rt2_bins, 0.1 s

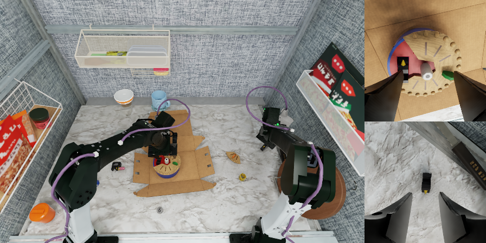R 415 -456 83, 43 -56 -71, -79 -61 0, 40. L 335 39 91, 33 -20 -92, -7 -98 18, 76. Camera -76 -17 806, 65 -2 -76, -2 -100 1

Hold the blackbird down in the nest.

0 128 128 128 128 128 128 135 128 128 126 128 129 128 25
